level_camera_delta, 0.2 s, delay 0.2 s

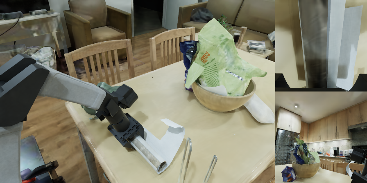R 2 572 463, 32 92 22, 73 -39 57, 41. Camera 603, 0 59 81, 100 0 0

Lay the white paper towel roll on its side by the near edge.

R502493504504499498489
